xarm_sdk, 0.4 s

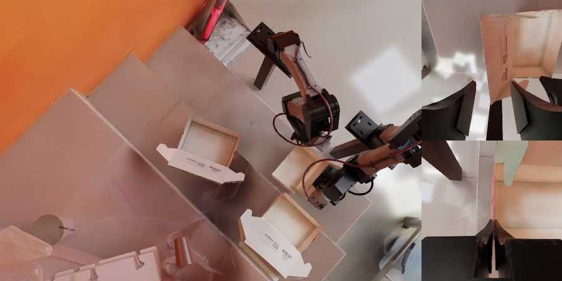R 118 90 -89, 4 75 -66, 99 4 10, 1. L 204 228 52, 36 5 -93, -3 -100 -6, 52. Camera 522 -57 1543, -9 -8 -99, -69 73 0
right.set_servo_cartesian([118.1, 90.0, -89.0, 171.7, -48.2, 98.3])
right.set_gripper_position(10)
left.set_servo_cartesian([204.1, 228.0, 52.4, -176.1, -20.7, -2.9])
left.set_gripper_position(505)

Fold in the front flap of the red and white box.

right.set_servo_cartesian([122.3, 83.9, -92.5, 169.4, -48.0, 98.0])
right.set_gripper_position(0)
left.set_servo_cartesian([184.9, 234.8, 45.6, -174.7, -18.4, -1.9])
left.set_gripper_position(509)
